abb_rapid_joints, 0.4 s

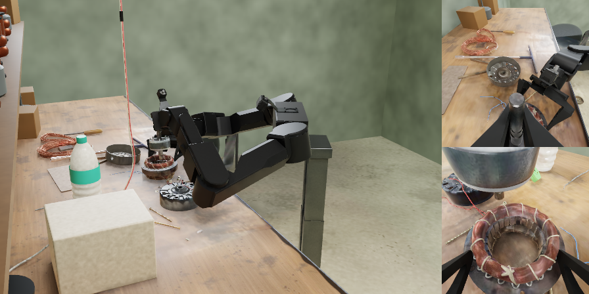R joints -66 29 62 -88 -77 31 42, 587 29 65, 11 90 -43, 99 -13 -1, 99. L joints 79 -46 -55 109 88 5 -52, 588 88 220, 53 -74 -41, -82 -57 -2, 12. Torso joints 40. Base. Camera 248 1789 756, 6 -94 -34, -100 -6 0
T_ROB_R: MoveAbsJ [-65.6,28.7,61.8,-87.7,-76.6,30.5,42.0], vmax, fine, tool0;
T_ROB_R: g_MoveTo 98.6;
T_ROB_L: MoveAbsJ [79.0,-45.5,-55.2,109.3,87.5,5.4,-52.5], vmax, fine, tool0;
T_ROB_L: g_MoveTo 12.4;
Set_torso [40.0];
Set_base [0.0,0.0,0.0];

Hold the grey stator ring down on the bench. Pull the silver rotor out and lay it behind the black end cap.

T_ROB_R: MoveAbsJ [-73.8,28.9,63.3,-87.7,-84.5,30.6,54.1], vmax, fine, tool0;
T_ROB_R: g_MoveTo 88.4;
T_ROB_L: MoveAbsJ [81.4,-48.9,-55.1,88.7,98.1,-31.0,-67.9], vmax, fine, tool0;
T_ROB_L: g_MoveTo 0.0;
Set_base [0.0,0.0,0.2];
